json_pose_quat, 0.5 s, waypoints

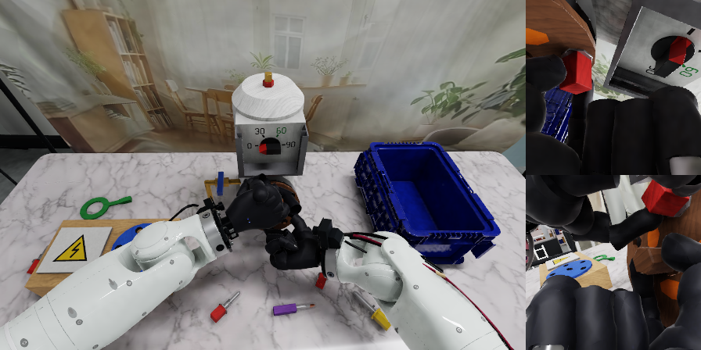R 497 -29 145, 88 38 29, 22 -86 47, 17, tips -11 -143 195, -1 -160 185, -30 -138 95, -13 -136 83, 2 -128 80. L 512 -33 187, 74 -24 -63, 25 -76 59, 17, tips -29 155 182, -18 167 177, -29 139 86, -18 136 76, 1 130 70. Camera 166 -11 624, 68 0 -73, 0 -100 0
{"right": {"position": [0.497, -0.029, 0.145], "rotation": [0.040, 0.535, 0.266, 0.801], "gripper": 0.017, "thumb": [-0.011, -0.143, 0.195], "index": [-0.001, -0.160, 0.185], "middle": [-0.030, -0.138, 0.095], "ring": [-0.013, -0.136, 0.083], "little": [0.002, -0.128, 0.080]}, "left": {"position": [0.512, -0.033, 0.187], "rotation": [0.241, 0.868, 0.244, 0.359], "gripper": 0.017, "thumb": [-0.029, 0.155, 0.182], "index": [-0.018, 0.167, 0.177], "middle": [-0.029, 0.139, 0.086], "ring": [-0.018, 0.136, 0.076], "little": [0.001, 0.130, 0.070]}}

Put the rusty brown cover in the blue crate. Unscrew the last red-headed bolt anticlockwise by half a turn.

{"right": {"position": [0.497, -0.028, 0.146], "rotation": [0.040, 0.534, 0.267, 0.801], "gripper": 0.000}, "left": {"position": [0.512, -0.032, 0.189], "rotation": [0.365, 0.793, 0.355, 0.333], "gripper": 0.000, "index": [-0.019, 0.168, 0.178]}}
